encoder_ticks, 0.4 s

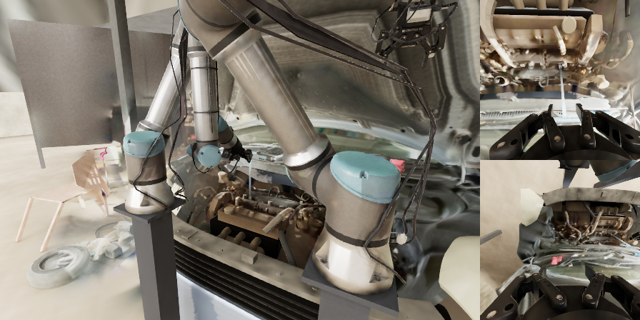R joints 45 -127 109 -94 -71 -41, 372 -362 427, 48 -1 -88, 0 100 -1, 88. L joints 48 -64 152 -220 -59 -30, 495 216 52, 77 0 -64, 0 100 0, 55. Camera -471 -297 346, 84 47 -26, 49 -87 0
2564,608,3292,976,1241,1577,88,2595,1322,3782,-458,1377,1709,55

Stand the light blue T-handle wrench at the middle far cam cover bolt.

done
